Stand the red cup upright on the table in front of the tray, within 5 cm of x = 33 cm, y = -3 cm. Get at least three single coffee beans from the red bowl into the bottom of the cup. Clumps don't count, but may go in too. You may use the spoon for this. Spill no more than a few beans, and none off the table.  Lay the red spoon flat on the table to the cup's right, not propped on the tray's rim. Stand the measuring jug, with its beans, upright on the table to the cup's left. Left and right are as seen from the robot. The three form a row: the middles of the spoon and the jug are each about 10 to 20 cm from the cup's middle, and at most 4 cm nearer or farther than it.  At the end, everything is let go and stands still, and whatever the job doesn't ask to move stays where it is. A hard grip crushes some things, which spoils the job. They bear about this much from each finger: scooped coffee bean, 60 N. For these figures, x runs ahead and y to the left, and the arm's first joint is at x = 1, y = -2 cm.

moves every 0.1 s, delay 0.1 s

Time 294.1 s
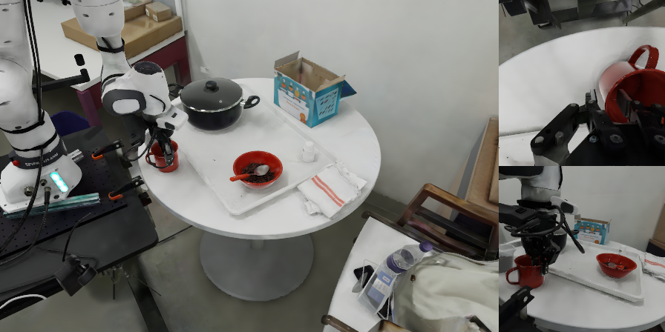C543 R429697471499600504459496591038e395531451

hold
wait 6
R500486500
R500474500
R503455498
R505441496500499501500
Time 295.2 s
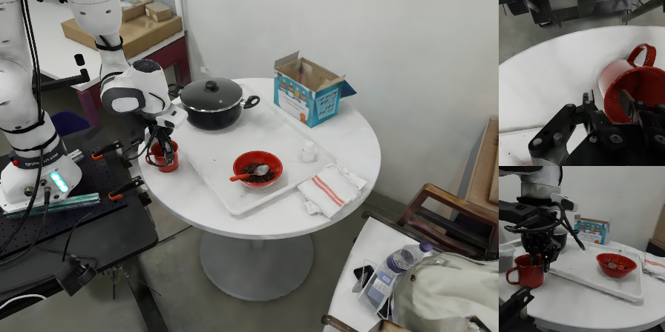C543 R430693472499600504459496591037e390528449

R517448490500496500500
R527460485500493498500
R530476481499492498500
R535491478499491499500
R541501476499490500500
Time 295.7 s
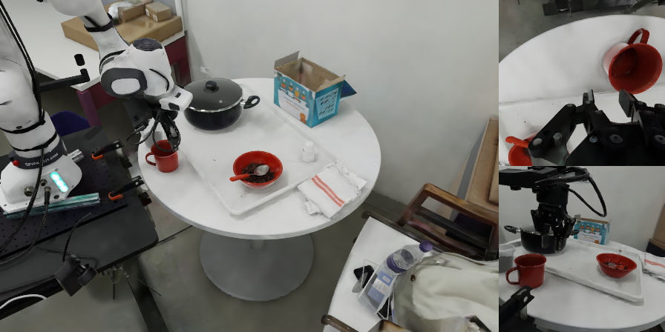C543 R440678468504600506452497588037e377522442

R544505476499490500500
R547509476499490501500
R549513477499490501500
R548514478499490501500
R549515478499490501500
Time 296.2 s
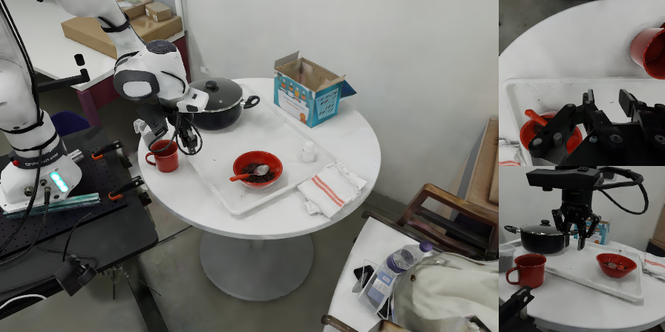C543 R454677461507600506443499582037e382524441

R550515478500490501500
R548515480500490501500
R549516481500490501500
R548516482501490501500
R545516484501491501500
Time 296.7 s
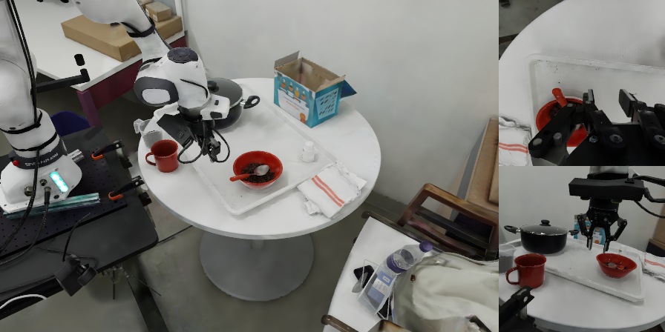C543 R471678453510599507434501575037e391527440

R535516488501493502500
R530515490501494502500
R526515492501494502500
R523514492501495502500
R521513492501495503500
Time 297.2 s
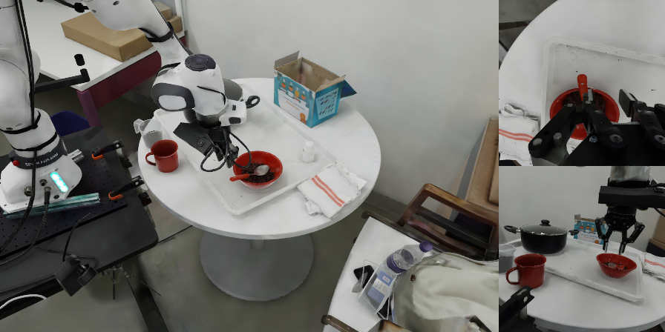C543 R482679449512599509429502570037e398531439

R518513493501496503500
R516513494501497503500
R514513495501497503500
R513513496501497503500
R512513495501497503500
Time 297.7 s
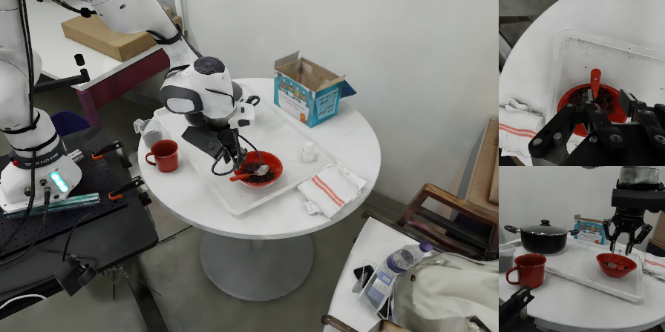C543 R486679447511599509427502568037e400533438

R511513496501497502500
R508513496501498503500
R506513497501498503500
R504512498501499503500
R504512499501499503500
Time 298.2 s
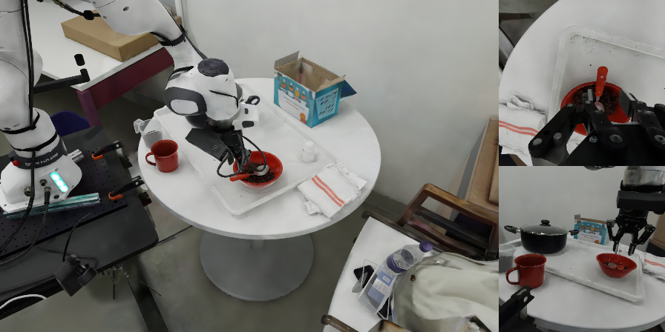C543 R488680447512599510426502567037e402534437

R503512499501499503500
R503512498501499503500
R503511498
R503508498
R502504499
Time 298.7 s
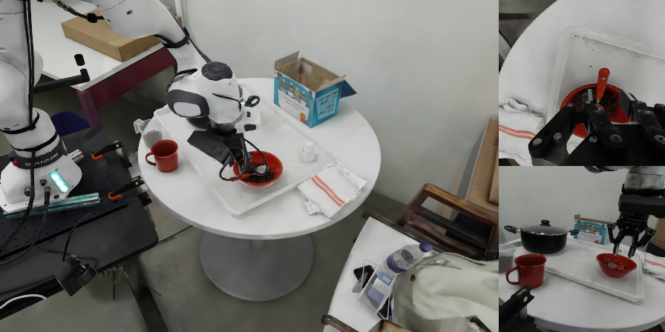C543 R489683446509599511425500566037e404535437

hold
R499498501
R499497501
R498498500
R498498500
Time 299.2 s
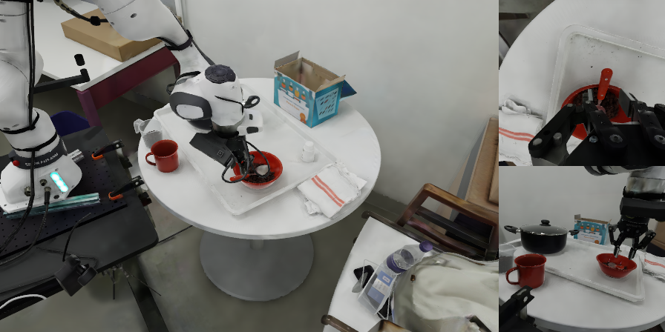C543 R489683446509599511425499566037e405536437

R498498500
R498498500
R498498500
R498498500
R498498500
R498507500
R498514500
R498519500
R499523500
R502524499
R504522498
R505520498
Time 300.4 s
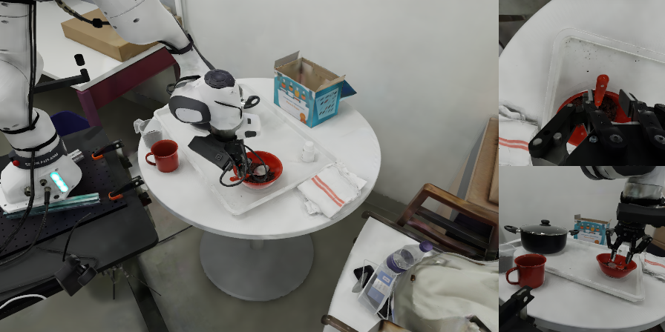C543 R487688447507599511425498566037e407538437

R507519499
R507518499
R508518499
R509515499
R509512499
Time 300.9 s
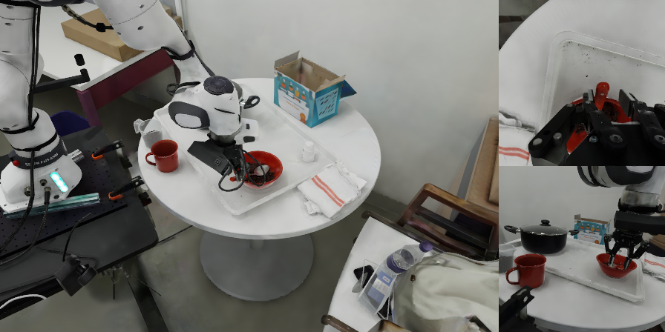C543 R486692447507599511425498566037e409539436

R509510499
R509508499
R509508499
R509508499
R507508499
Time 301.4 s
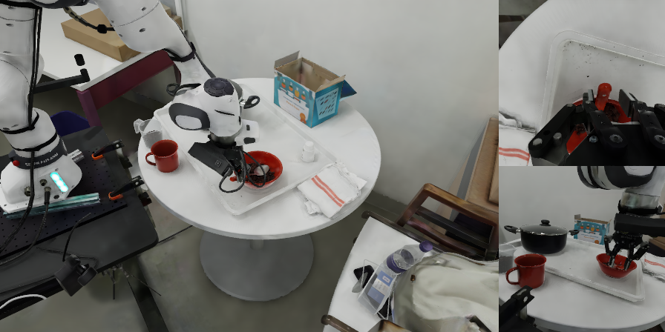C543 R488693446508599511425499566037e411541436

R505506500
R503504500
hold
hold
R500498500
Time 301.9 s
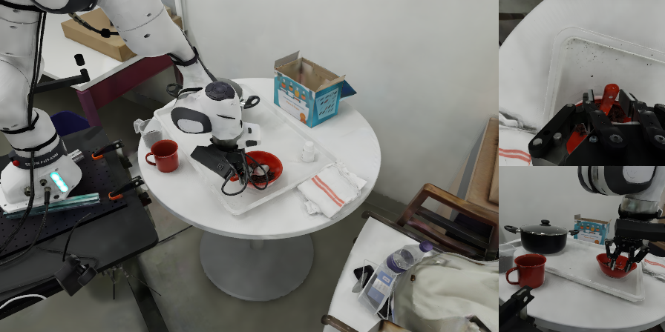C543 R489695446509599511425500566037e412542436

R499498500
R498498500
R498498500
R498498500
R498498500
R498498500
R498498500
R498498500500499500462
R498498500500499500462
R498498500500500500465
R498498500500500500474
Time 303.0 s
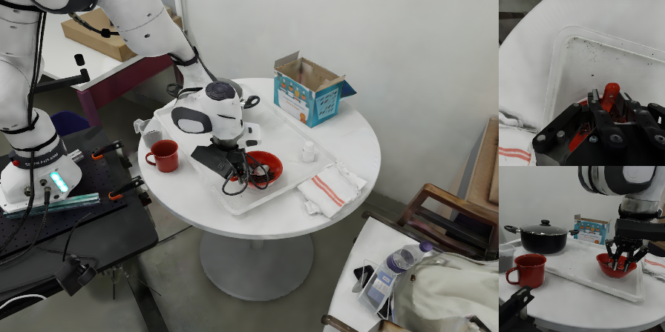C543 R489694447509599511425500566017e412542436

R498498500500500500482
R498498500500500500483
R498498500500500500483
R499499500
hold
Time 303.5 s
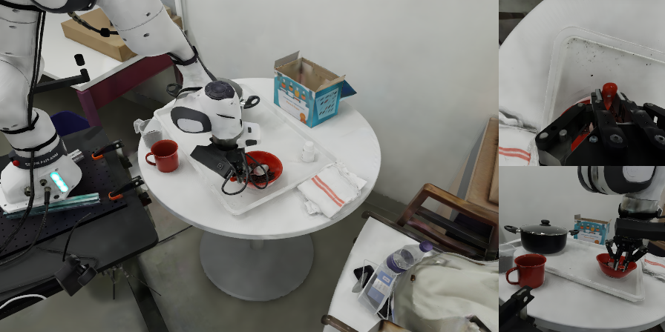C543 R488694447509599511425500566017e411542436

hold
hold
R507481497499500499490
R514463494497501498490
R514454494494501502490
R508452494490501507490
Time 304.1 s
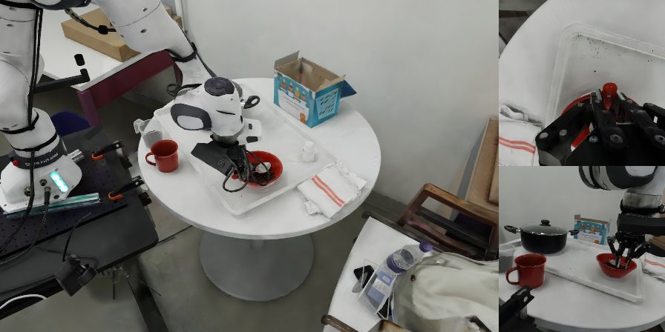C543 R491688445511599510425502566017e409539437

R504460498487501511490
R502469499485501513490
R502477499484501514490
R504481496482501514490
R506482494481501514490
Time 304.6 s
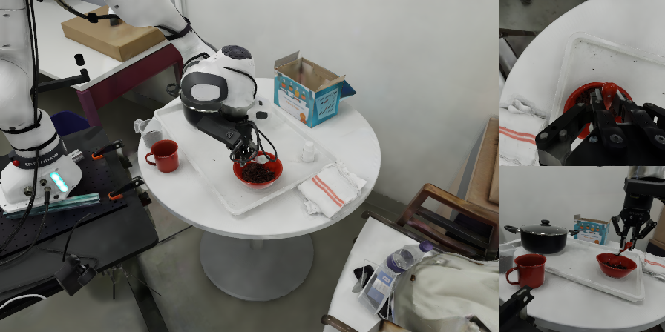C543 R490674446496600496424500565017e402534442

R509483493481501513490
R511486493480501513490
R512490493479501513490
R510497492478501515490
R507503492477501515490
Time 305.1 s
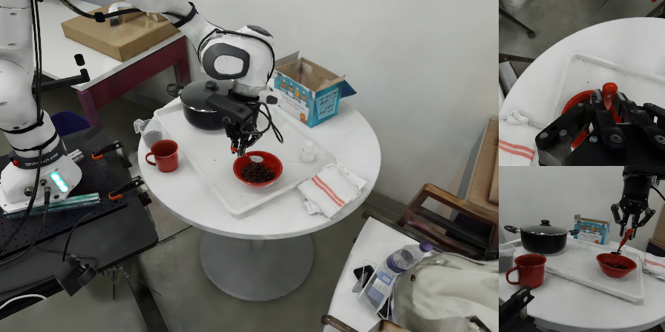C543 R488666447476594476424497565017e405537448

R506511490480501513490
R506516489483501509490
R507517488486501506490
R507514487488501504490
R507510488489501503490
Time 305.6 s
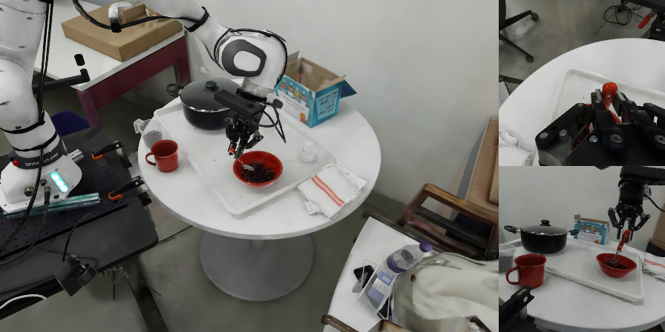C543 R486671446465588467424495565017e411543452

R509509490490501501490
R510509492491501500490
R510510493492501499490
R510508493492500499490
R510506493492500498490
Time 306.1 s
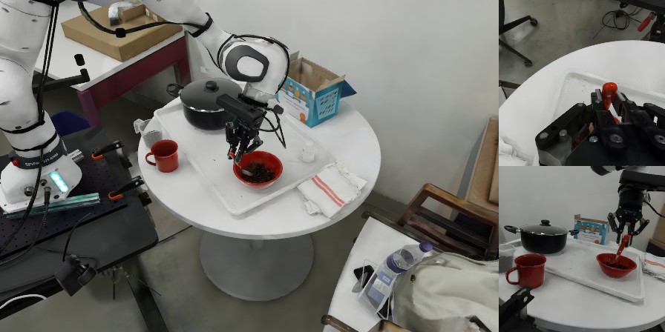C543 R485673446464587466425494566017e412545453

R510505493492500498490
R511504493493500498490
R511503493493500498490
R511503493493500498490
R509504494494500499490
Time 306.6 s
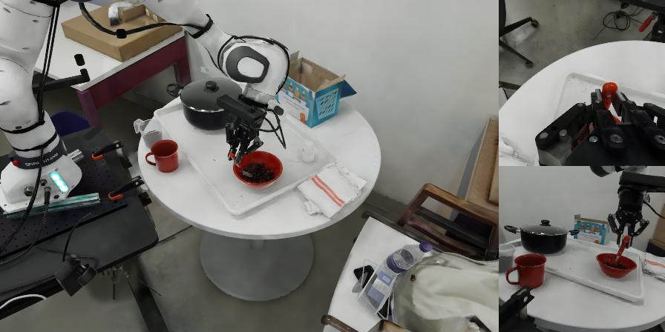C543 R487674445465586463425497566017e413546454

R506503497495500499490
R503502498
hold
R499498499
R498497499
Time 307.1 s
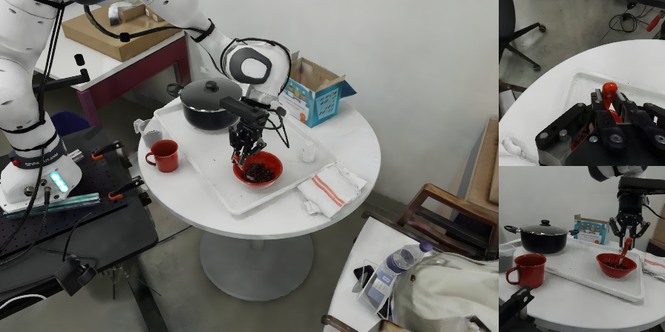C543 R488675444466585460425501566017e414548456

R498498499
R498498500
R498499500
R498499500
R498499500
R498499500
R498499500
R500501502
R501504503
R501506504
R501508505
R501509506502500500490
R501511507504500499490
R502513507505500498490
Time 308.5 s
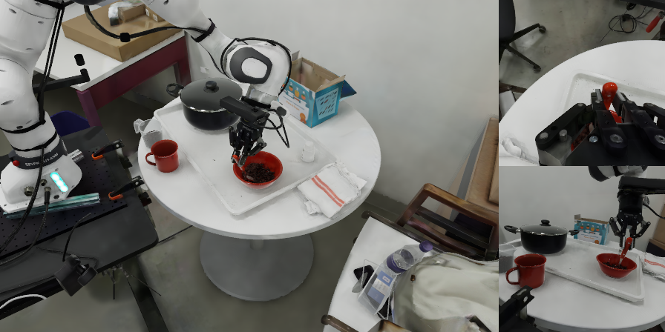C543 R488675444465585460425501566017e414548456

R503515508506500496490
R504516509508501495490
R504516509509501495490
R504515510509501494490
R504514510510501494490
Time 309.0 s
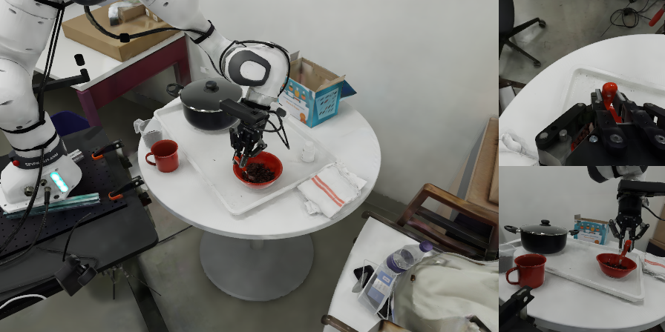C543 R490678445469588463425501566017e415548455

R502514510510501494490
R501513510510501495490
R501512511510500495490
R501511512511500495490
R501510512511500494490
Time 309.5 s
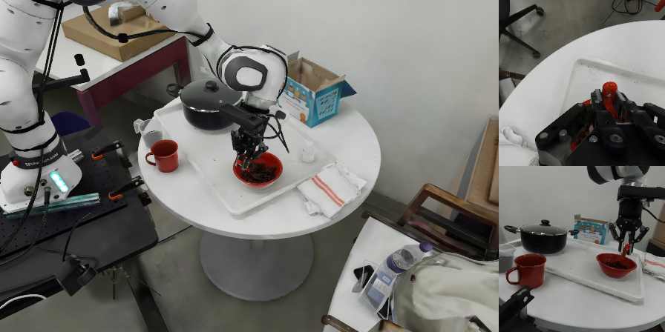C543 R492681447474591469425501566017e414547454

R500508511511500494490
R499506509510500494490
R498504508510500494490
R498503508510500494490
R497502507511500494490
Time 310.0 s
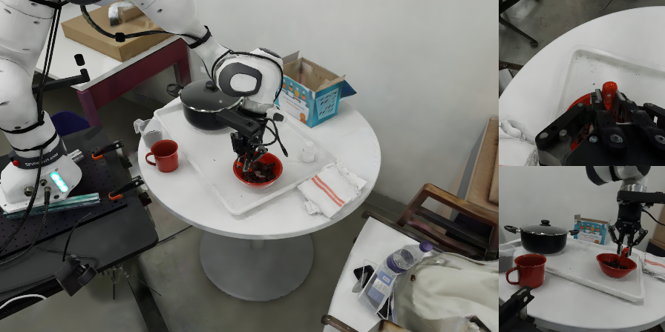C543 R492684448479595475425501566017e414546452

R497501507511500494490
R497501506510500494490
R497501505510500494490
R498501505510500494490
R498501505510499494490
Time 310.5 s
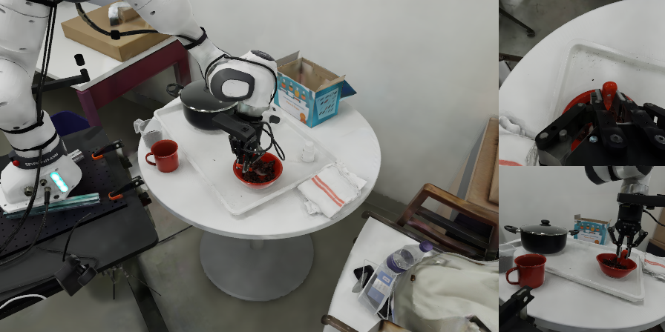C543 R492685448484597481425500566017e412544449

R498501505510499494490
R497501504509500493490
R497501504509500493490
R497500503509500493490
R497500503509500494490
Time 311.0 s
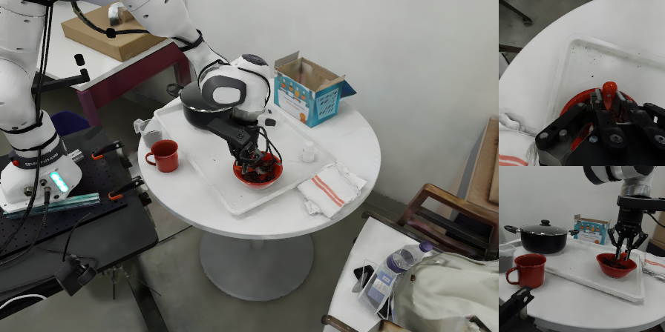C543 R491687449490599489425500566017e411542447

R498500502509500494490
R498500502509500493490
R498499502509500493490
R498498502509500493490
R498495501509500493490
